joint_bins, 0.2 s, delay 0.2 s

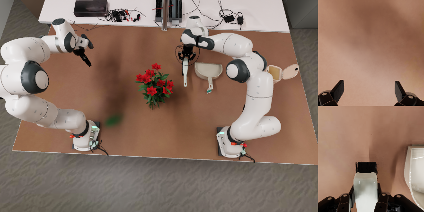R joints 12 50 20 -75 -5 104 31, 566 -196 79, -34 1 -94, -2 -100 0, 40. L joints -2 -2 4 -137 -2 131 52, 470 541 176, -7 -5 -100, -74 -66 8, 88. Camera -184 -8 1227, 31 1 -95, 5 -100 1

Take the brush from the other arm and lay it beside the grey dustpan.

129 130 127 128 127 130 129 2 134 130 134 128 129 130 136 255
